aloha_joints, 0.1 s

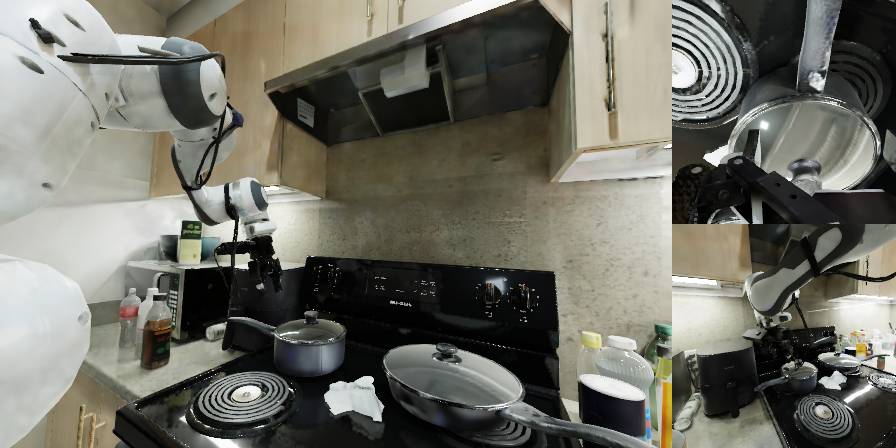R joints 22 23 -2 -91 -18 109 109, 640 162 178, 5 -30 -95, 99 15 0, 88. Camera -25 -296 326, 92 37 8, 37 -93 3
[0.378, 0.398, -0.027, -1.583, -0.308, 1.910, 1.901, 1.00]

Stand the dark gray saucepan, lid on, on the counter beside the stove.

[0.378, 0.401, -0.028, -1.584, -0.308, 1.913, 1.901, 0.97]
